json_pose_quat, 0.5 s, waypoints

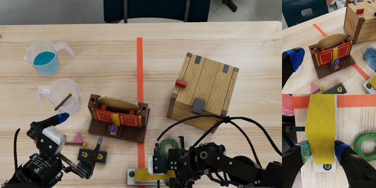R 147 -70 40, -1 41 -91, 100 0 -1, 32. L 220 130 222, 80 -53 -26, -56 -83 -3, 92. Camera 1 2 865, 43 0 -90, 0 -100 0
{"right": {"position": [0.147, -0.070, 0.040], "rotation": [0.150, -0.692, -0.692, -0.144], "gripper": 0.032}, "left": {"position": [0.220, 0.130, 0.222], "rotation": [0.167, 0.757, -0.241, 0.584], "gripper": 0.092}}

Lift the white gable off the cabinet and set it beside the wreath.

{"right": {"position": [0.146, -0.069, 0.038], "rotation": [0.151, -0.691, -0.692, -0.143], "gripper": 0.050}, "left": {"position": [0.223, 0.123, 0.194], "rotation": [0.153, 0.775, -0.228, 0.569]}}
